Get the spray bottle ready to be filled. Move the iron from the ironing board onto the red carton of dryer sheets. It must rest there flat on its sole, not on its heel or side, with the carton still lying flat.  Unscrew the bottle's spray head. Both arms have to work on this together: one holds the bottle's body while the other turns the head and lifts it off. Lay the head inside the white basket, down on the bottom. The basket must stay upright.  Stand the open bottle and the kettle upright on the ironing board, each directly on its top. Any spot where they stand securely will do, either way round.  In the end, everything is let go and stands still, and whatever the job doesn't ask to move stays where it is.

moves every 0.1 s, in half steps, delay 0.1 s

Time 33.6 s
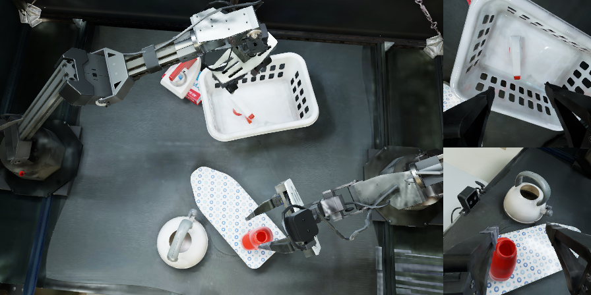C573 R520699262419552473457478588054 L516697348499600501576500565061

R428488502520486469495
R428486500514486467500
R430488498512482465500
R432486500514478467500
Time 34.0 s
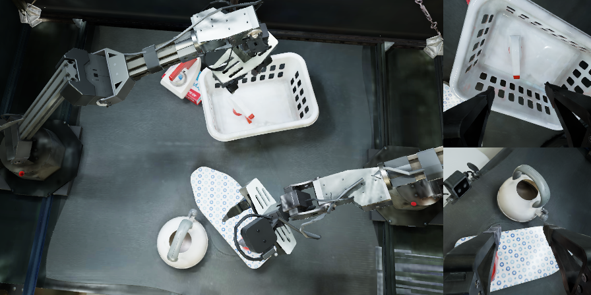C573 R509699262434571475444475579048 L516697348499600501576500564061

R432486502512476469500
R432484502510474471500
R432484502508470473500
R436484502506470476500
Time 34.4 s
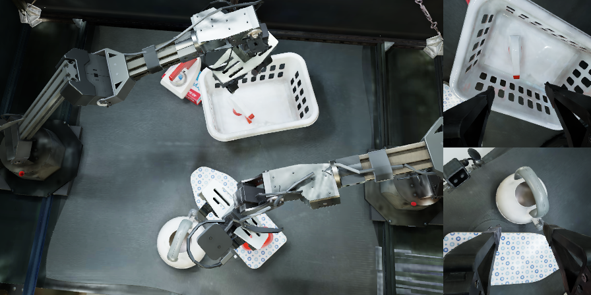C573 R498700263456585473427483566048 L516697348500600501576500564061

R456482501503482486500
R462482498501482490500
R462482498501480490500
R462484500501480490500
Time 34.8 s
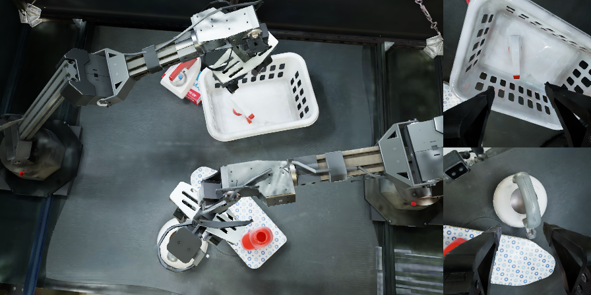C573 R491702263471591471416490554048 L516697348500600501577500564061

R470480504502486494500
R480482501502488496500
R486484497500488496500
R488488499500488496500
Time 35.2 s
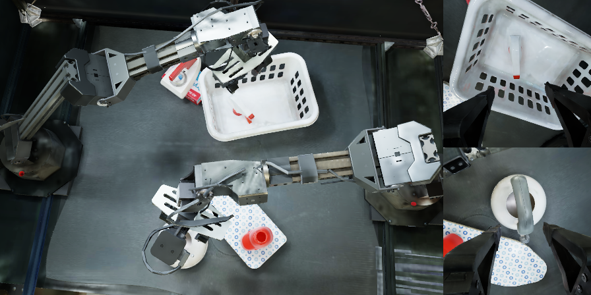C573 R487703263481594470411496545048 L516697348500600501577500564061

R490488499500488496500
R490488499500488496500
R490482499498490498500
R492478500498494500500
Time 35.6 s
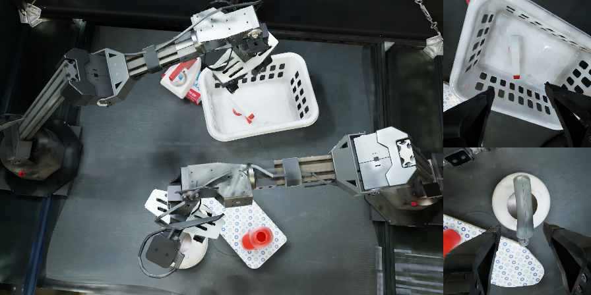C573 R486706263489595470408501538048 L516697348500600501577500564061

R494472500
R494472502
R494470502498500506500
R494470500498500506500
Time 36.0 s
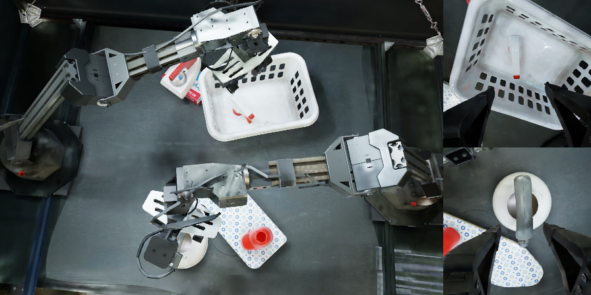C573 R485707263491595470407502537048 L516697348500600501577500564061

R496474500
R498480500
R498482500
R500484500
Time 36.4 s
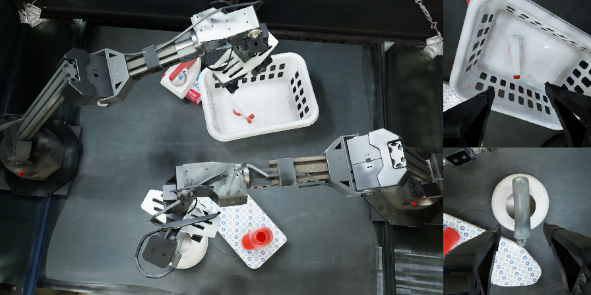C573 R485705263490595470407502537048 L516697348500600501577500564061

R500488500
R500490500
hold
hold
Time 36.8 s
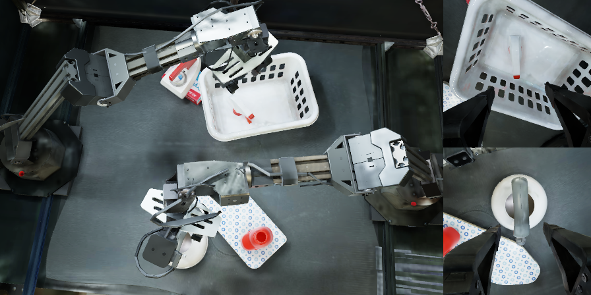C573 R485704263489595470407501537048 L516697348500600501577500564061

hold
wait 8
R495528490
R491558481
R492578474
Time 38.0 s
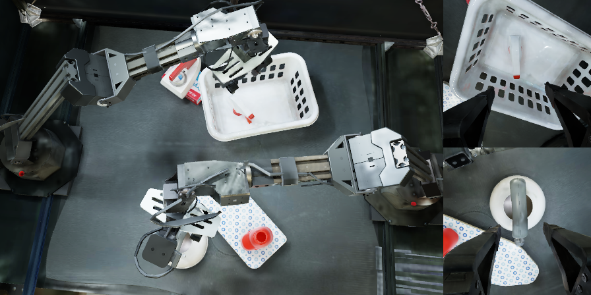C573 R484704263487594470407499537048 L516697348500600501577500564061

R499576476
R505558478500496494460
R507540482500496494460
R507534490500498494466
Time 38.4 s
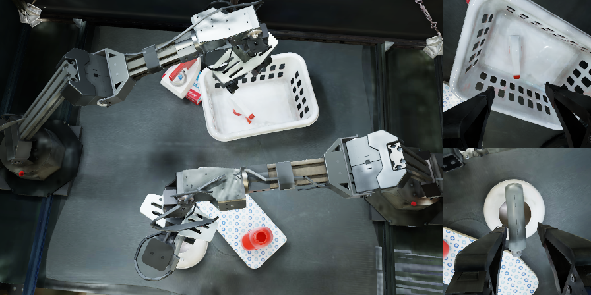C573 R482710261485594469407497537027 L516697348500600501577500564061

R507534490502498494480
R507534490501498492480
R507534490502498494480
R509514489502498494490
R507494492502498494490
R507466492502498494490
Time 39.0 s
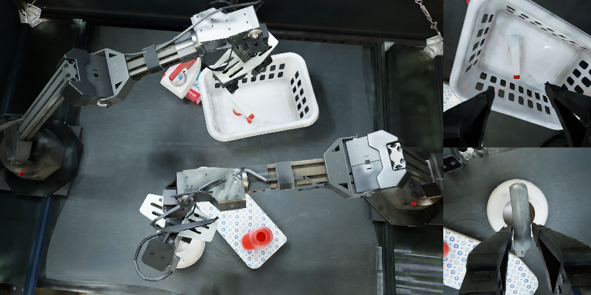C573 R482710261485594469407498537021 L516697348500600501577500564061

R505440492
R500448494
R498472496
R498492498
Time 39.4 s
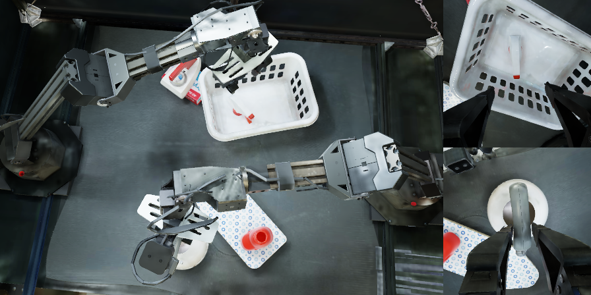C573 R483703260488595470407500536020 L516697348500600501577500564061

R498496496
R498496496
R498494496
R498496496
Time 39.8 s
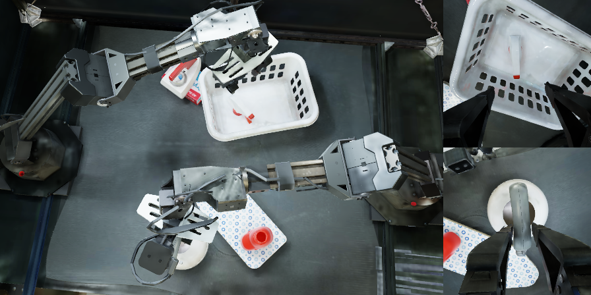C573 R483702260488595470407500536020 L516697348500600501577500564061

hold
hold
hold
hold
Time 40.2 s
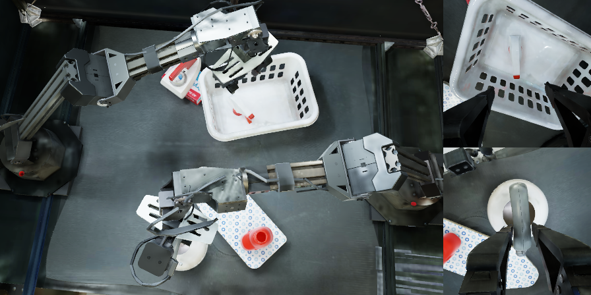C573 R483702259488595470407500536020 L516697348500600501577500564061

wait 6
R500520502
R500540500
R502546500
R502536502
R504522502500500500519
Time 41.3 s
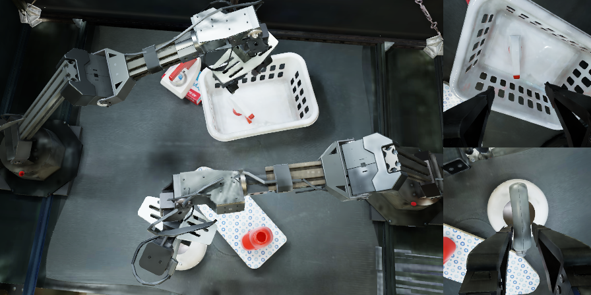C573 R482708259488595470407500537020 L516697348500600501577500564061

R504510500500500500519
R504504500500498500515
R506500500
R504500500
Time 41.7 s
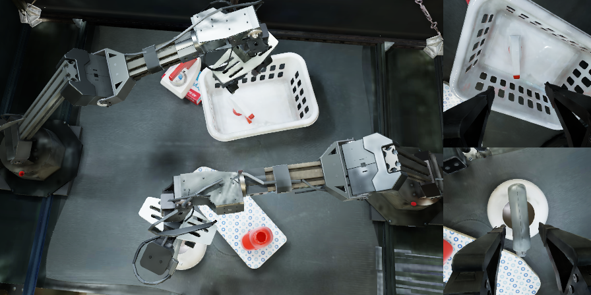C573 R482710260487595470407499537037 L516697348500600501577500564061

R506498500
R504496500
R502508496
R501520492
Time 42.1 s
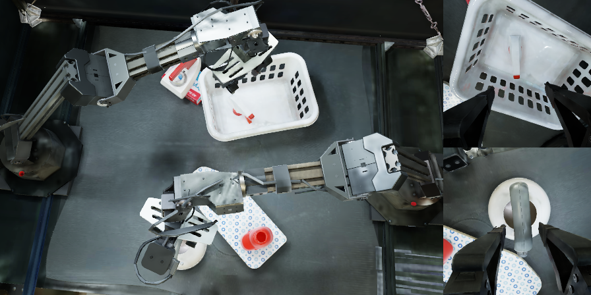C573 R483711260488595470407500537037 L516697348500600501577500564061

R502520494
R503516492
R502506494498500500462
R502500496500500500462
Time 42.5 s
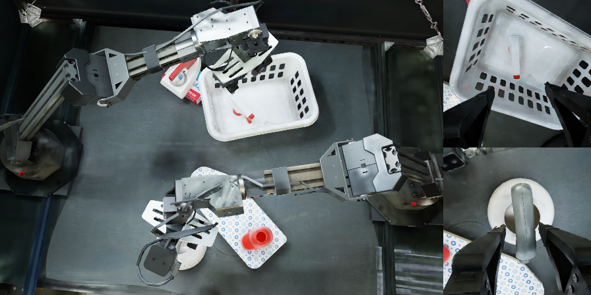C573 R483715259488595470407500537030 L516697348500600501577500564061

R500498500500500500477
R500496500500500500483
R500496500500500500483
R500498500500500500483
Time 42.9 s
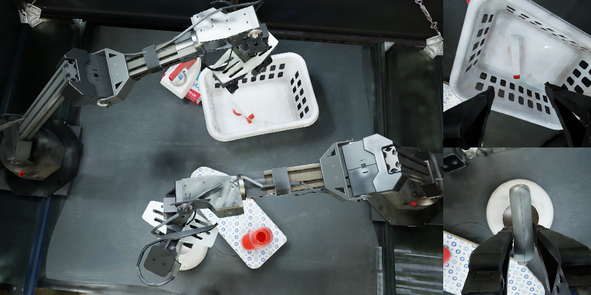C573 R483715258488595470407500537018 L516697348500600501577500564061

R500480500
R500462500
R498432500
R496414500
R496434500
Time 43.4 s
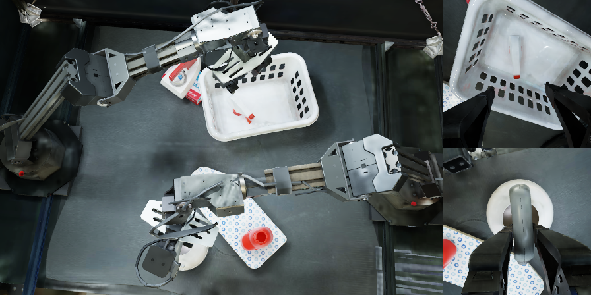C573 R484709258489595470407501536018 L516697348500600501577500564061

R496466500
R496486500
R496490500
R496492500
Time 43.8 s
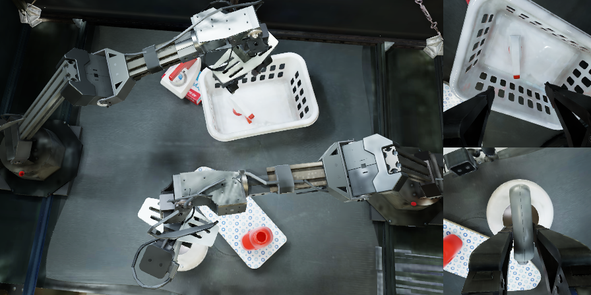C573 R484704258489595470407501536018 L516697348500600501577500564061

R496494500
R498494500
R498494500
hold
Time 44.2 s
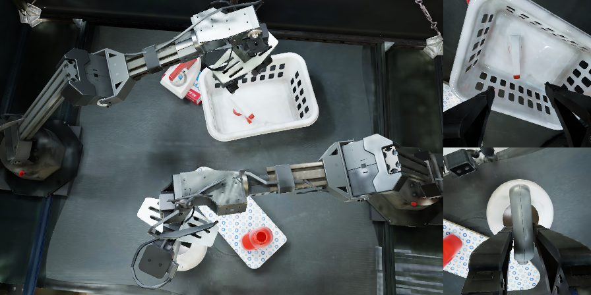C573 R483703258488595470407500536018 L516697348500600501577500564061

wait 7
R509480511
R520462525
R535458546
R546472565
R549482577
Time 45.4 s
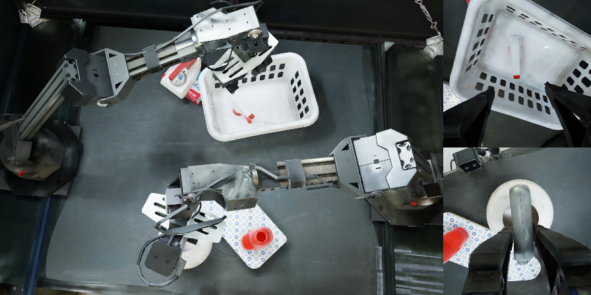C573 R487697261488594470406499535018 L516697348500600501577500564061

R534494558
R535498554
R544500557500500496490
R552498565
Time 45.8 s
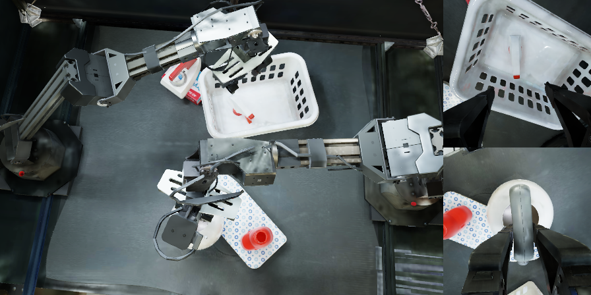C573 R494694271487594470407499536018 L516697348500600501577500564061

R538502556
R537516554
R544530555500502494490
R544530557
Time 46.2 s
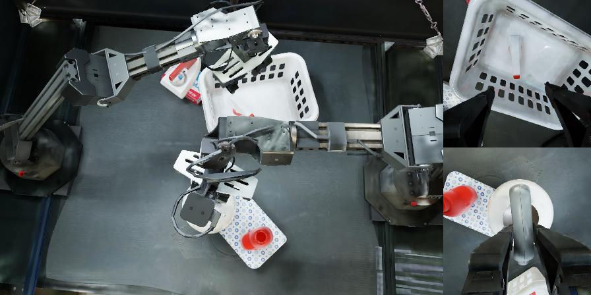C573 R501692280488595470407499536018 L516697348500600501577500564061

R529542542
R513552523
R506554508
R506542504
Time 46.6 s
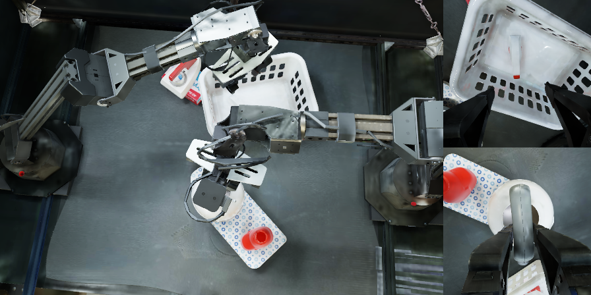C573 R505697286487595470407499537018 L516697348500600501577500564061

R506540504
R506540504
R506542504500500494490
R506542504500500494490
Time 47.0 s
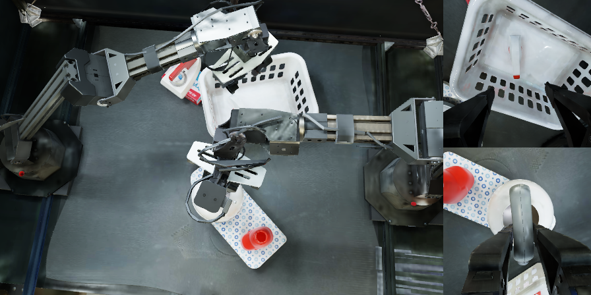C573 R505700286487595470407498537018 L516697348500600501577500564061

R506540504500500494490
R506544504500500492490
R506546502500500492490
R506540502500500492490
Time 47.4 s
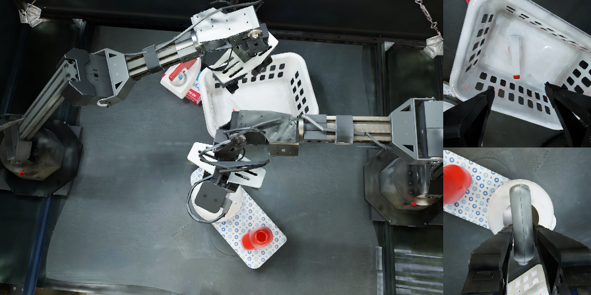C573 R505702286486595471407498537018 L516697348500600501577500564061

R508538501500500492490
R508536501500500492490
R508534503500500492490
R508532501500498492490
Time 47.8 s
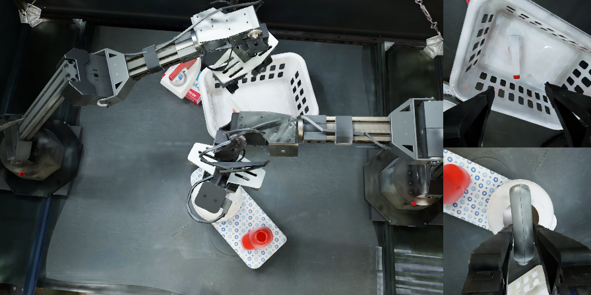C573 R505703286486595471407497537018 L516697348500600501577500564061

R508532501500498492490
R506524502498500494490
R502514502
R500508502
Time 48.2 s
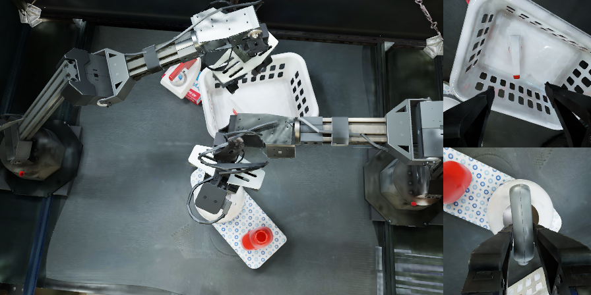C573 R506706286488595470407500536018 L516697348500600501577500564061

R500504502
hold
hold
R500504502
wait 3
R500502500500500498519
R500502500502500498519
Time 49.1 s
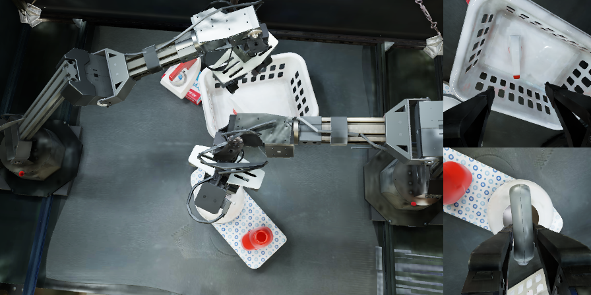C573 R506707286489595470407501537019 L516697348500600501577500564061

R500502500502500500515
R500494500
R500492502
R500492500
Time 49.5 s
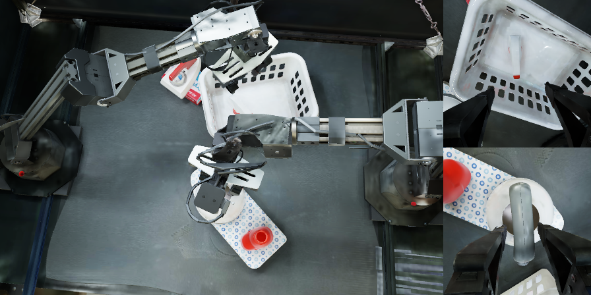C573 R506708286489595470407501537035 L516697348500600501577500564061

R500492498
R505464510500500500518
R509434517500500500518
R510398529500500504517
R509380542500502506509
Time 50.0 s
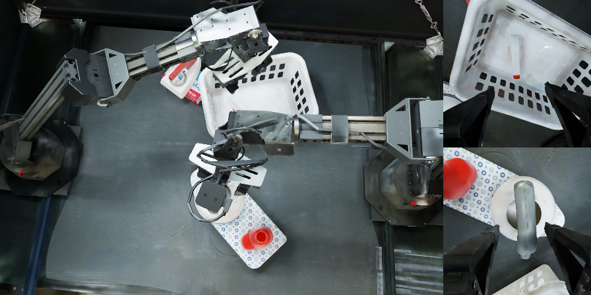C573 R507703287492595470407503536054 L516697348500600501577500564061

R506414532500502504505
R501454516
R496482506
R496486502
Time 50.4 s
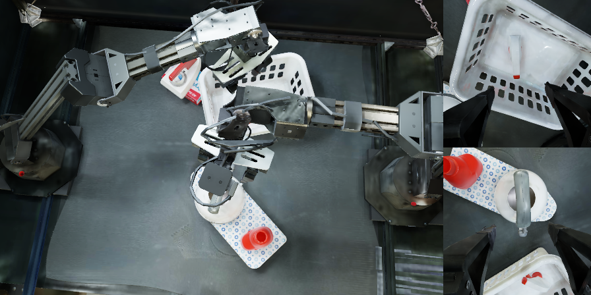C573 R509691292491595470407502536060 L516697348500600501577500564061

R496488502
R498492500
R498494500
R498496500
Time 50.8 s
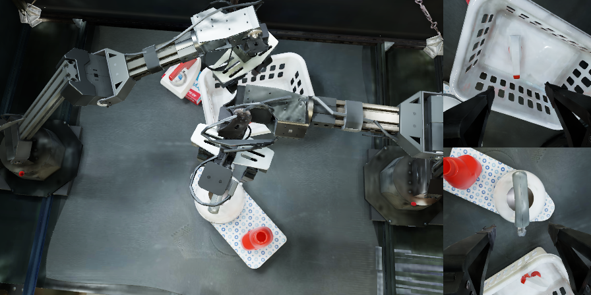C573 R508690292490595470407501536060 L516697348500600501577500564061

hold
hold
hold
hold
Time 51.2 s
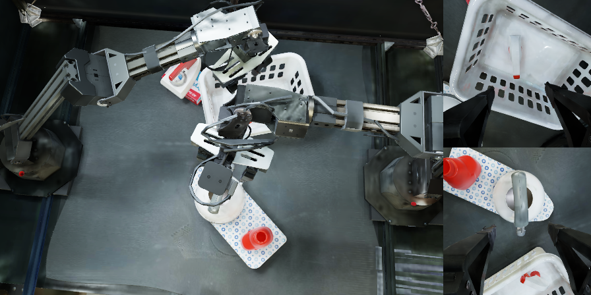C573 R508690292489595470407501536060 L516697348500600501577500564061

hold
hold
hold
hold
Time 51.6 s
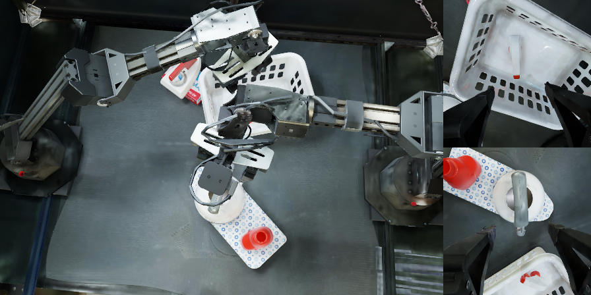C573 R508690292489595470407501536060 L516697348500600501577500564061

hold
hold
hold
hold
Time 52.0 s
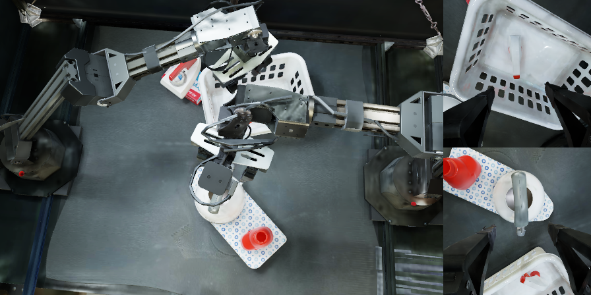C573 R508690292489595470407501536060 L516697348500600501577500564061

hold
hold
hold
hold
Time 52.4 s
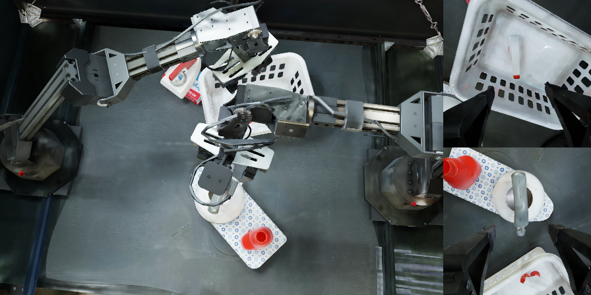C573 R508690292489595470407501536060 L516697348500600501577500564061

done
